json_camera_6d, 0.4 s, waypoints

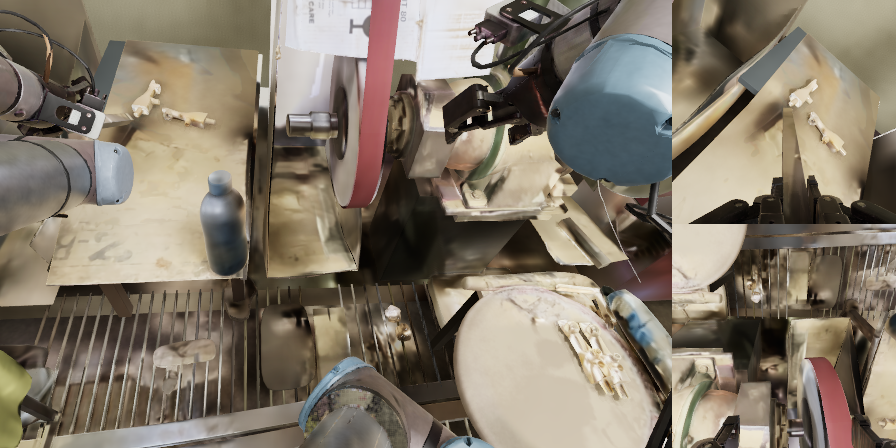R 187 -115 515, -21 16 96, -98 1 -21, 88. L -448 -188 700, -9 -8 99, 78 -62 2, 21. Camera 722, 15 -62 -77
{"right": {"position": [0.187, -0.115, 0.515], "rotation": [0.043, 0.986, -0.158, -0.977, 0.009, -0.213], "gripper": 0.088}, "left": {"position": [-0.448, -0.188, 0.700], "rotation": [-0.616, -0.779, -0.115, 0.782, -0.622, 0.021], "gripper": 0.021}}

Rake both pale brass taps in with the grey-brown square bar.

{"right": {"position": [0.187, -0.115, 0.515], "rotation": [0.043, 0.986, -0.158, -0.977, 0.008, -0.213], "gripper": 0.088}, "left": {"position": [-0.459, -0.137, 0.680], "rotation": [-0.295, -0.947, -0.130, 0.951, -0.304, 0.059], "gripper": 0.000}}
